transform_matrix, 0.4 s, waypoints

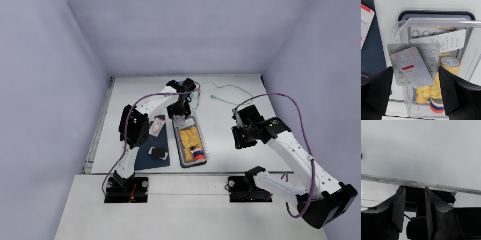R 154 -244 152, 29 6 -96, 21 -98 0, 29. L 342 47 107, 23 7 -97, 22 -98 -2, 67. Camera -114 37 846, 51 0 -86, 0 -100 0
right matrix: 0.933 0.212 0.289 0.154 0.204 -0.977 0.059 -0.244 0.295 0.004 -0.955 0.152; gripper: 0.029
left matrix: 0.948 0.216 0.234 0.342 0.205 -0.976 0.072 0.047 0.244 -0.020 -0.970 0.107; gripper: 0.067

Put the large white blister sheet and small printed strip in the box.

right matrix: 0.933 0.212 0.290 0.154 0.204 -0.977 0.059 -0.244 0.296 0.004 -0.955 0.152; gripper: 0.028
left matrix: 0.954 0.205 0.218 0.346 0.190 -0.978 0.087 0.031 0.231 -0.041 -0.972 0.115; gripper: 0.054
